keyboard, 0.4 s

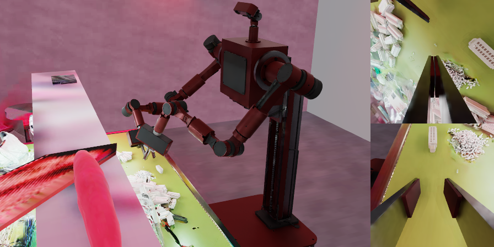R -178 847 1844, 30 77 -57, -89 0 -46, 35. L -186 806 1750, -39 90 20, 83 44 -34, 1. Camera 878, 0 34 94, 100 0 0

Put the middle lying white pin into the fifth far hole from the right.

L> d9 r14 s1 i4 e4 j15 x1
